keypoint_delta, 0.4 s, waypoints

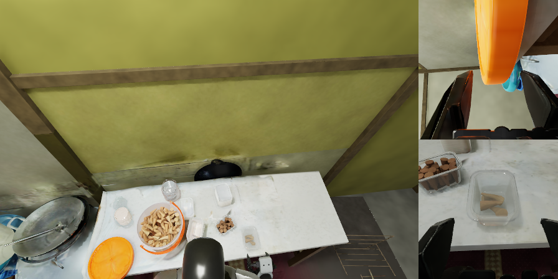R 229 1038 210, -9 48 87, 100 1 9, 81. L -418 1117 102, -74 13 66, 10 99 -9, 43. Camera 1132, 1 75 66, 100 -1 0

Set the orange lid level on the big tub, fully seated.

R500500500495500500504500501 L491510508498480505504496500
